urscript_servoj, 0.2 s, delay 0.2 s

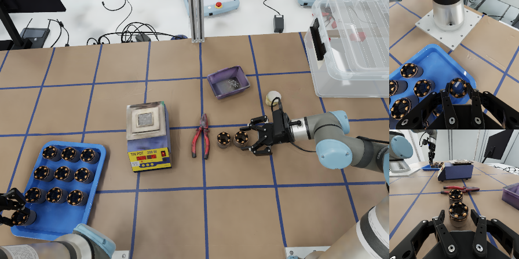R joints 72 -64 129 -130 -31 -119, 476 -148 34, 6 88 -47, 100 -7 0, 72. L joints -29 -90 -129 -71 98 201, 232 592 72, -30 -23 -93, -61 79 0, 49. Camera 179 -8 793, 41 4 -91, -3 -100 -6
servoj([1.2566, -1.1166, 2.2527, -2.2643, -0.5411, -2.0799]) # right
rq_move(47) # right
servoj([-0.5130, -1.5773, -2.2545, -1.2346, 1.7137, 3.5054]) # left
rq_move(112) # left

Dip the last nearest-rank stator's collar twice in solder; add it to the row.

servoj([1.2446, -1.2094, 2.2378, -2.1416, -0.5479, -2.1020]) # right
rq_move(46) # right
servoj([-0.5124, -1.5233, -2.2130, -1.3261, 1.7140, 3.5060]) # left
rq_move(228) # left
